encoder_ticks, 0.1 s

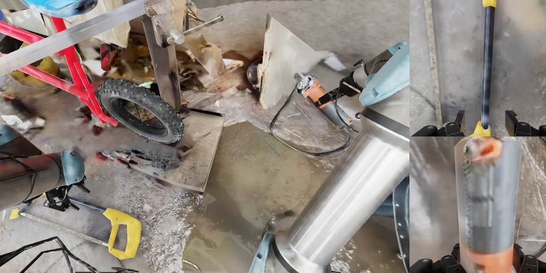R joints 56 -48 89 -128 -69 -63, 678 -459 78, 16 33 -93, -49 84 22, 67. L joints 102 -79 138 -133 -103 -242, 285 410 74, -21 -28 -94, 96 -26 -14, 56. Camera 79 -2 850, 50 1 -87, 1 -100 -1
2680,1497,3064,596,1264,1332,67,3207,1148,3619,535,875,-708,56

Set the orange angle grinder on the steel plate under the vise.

2673,1455,3122,565,1266,1356,26,3207,1148,3619,535,875,-708,56
